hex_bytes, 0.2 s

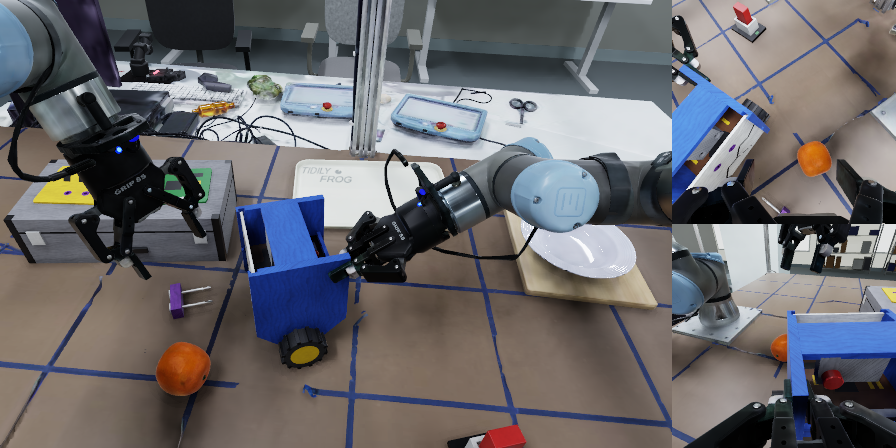R 20 463 435, -85 46 -25, -28 1 96, 13. L -189 397 393, 38 91 -17, -62 11 -78, 80. Camera 642, 3 65 76, 100 -4 0

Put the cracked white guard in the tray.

800800800800800800FF27D661684D6C75F3B0915C
